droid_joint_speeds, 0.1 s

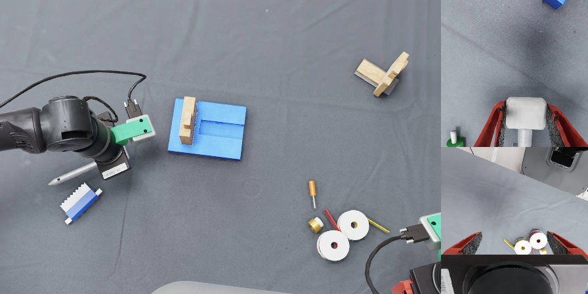R joints 39 119 -22 2 -90 78, 194 -266 194, -11 1 -99, -32 95 4, 98. L joints -18 132 -62 25 74 -11, 377 245 46, 6 -11 -99, -88 -48 0, 32. Camera 206 41 921, 22 2 -97, 9 -100 0

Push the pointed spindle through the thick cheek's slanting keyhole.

[0.00, 0.00, 0.00, 0.00, 0.00, 0.00, 0.00, 0.00, 0.00, 0.00, 0.00, 0.00, 0.00, 1.00]
